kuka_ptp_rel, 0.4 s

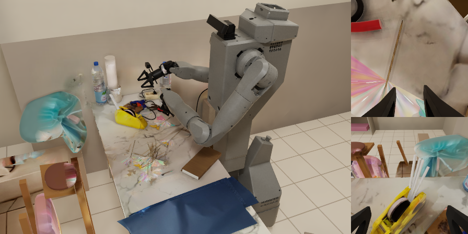R joints 28 -22 -26 134 -32 -42 1, 451 -411 276, 93 -2 -37, -2 -100 0, 89. L joints 39 1 -81 -87 -28 37 76, 288 -304 57, -24 -28 -93, -75 67 -1, 33. Camera 896 1432 1300, -29 -77 -56, -94 35 0

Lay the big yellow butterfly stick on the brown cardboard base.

R: PTP_REL {A1 0.34, A2 -0.58, A3 0.45, A4 0.18, A5 -0.29, A6 0.34, A7 -1.30}
L: PTP_REL {A1 0.37, A2 -0.49, A3 -0.53, A4 0.41, A5 0.22, A6 0.11, A7 -0.10}
L: GRIP(32.0)
